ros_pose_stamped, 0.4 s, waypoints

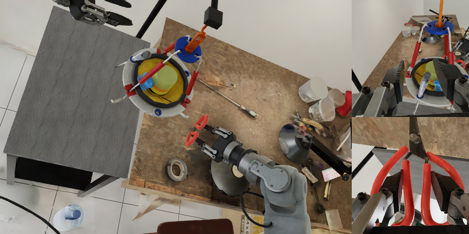R 426 -179 158, 55 46 -70, -84 32 -45, 36. L 518 140 411, 25 -92 -29, -97 -25 -1, 36. Camera 82 235 926, 40 -37 -84, 11 -89 44
right_pose: {position: {x: 0.4262, y: -0.1788, z: 0.1577}, orientation: {x: -0.585, y: 0.713, z: 0.004, w: 0.386}}
right_gripper: {position: 0.0356}
left_pose: {position: {x: 0.5177, y: 0.1396, z: 0.4113}, orientation: {x: 0.634, y: -0.494, z: 0.474, w: 0.360}}
left_gripper: {position: 0.0357}

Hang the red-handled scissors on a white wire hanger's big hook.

right_pose: {position: {x: 0.4224, y: -0.1618, z: 0.1571}, orientation: {x: -0.554, y: 0.729, z: 0.048, w: 0.399}}
right_gripper: {position: 0.0000}
left_pose: {position: {x: 0.5179, y: 0.1397, z: 0.4111}, orientation: {x: 0.634, y: -0.494, z: 0.475, w: 0.360}}
left_gripper: {position: 0.0364}
